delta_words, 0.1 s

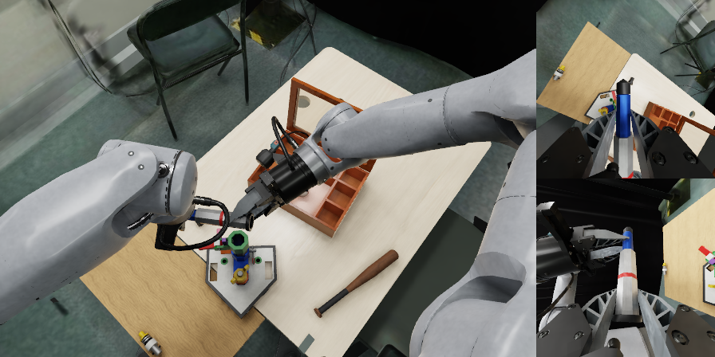R -57 602 241, -80 26 -54, 19 96 18, 26. L -147 612 258, -6 97 23, 14 -22 97, 20. Camera 902, 0 88 47, 100 0 0

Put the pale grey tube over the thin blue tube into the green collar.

R right 0 tipaway 0 close 26 L right 6 up 1 near 1 tipaway 0 close 20
